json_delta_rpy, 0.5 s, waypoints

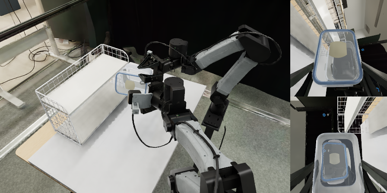R 310 -41 254, 50 87 -1, 0 -1 -100, 82. L 270 35 264, 91 -38 -17, 5 -31 95, 91. Camera -19 528 774, 34 -63 -70, -88 -48 0

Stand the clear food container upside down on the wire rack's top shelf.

{"right": {"position": {"x": -0.4, "y": -0.9, "z": -0.6}, "rotation": {"roll": 0.5, "pitch": 1.0, "yaw": -0.7}, "grip": 0.73}, "left": {"position": {"x": 0.4, "y": 4.4, "z": -7.2}, "rotation": {"roll": 1.2, "pitch": 0.6, "yaw": 0.8}, "grip": 0.82}}
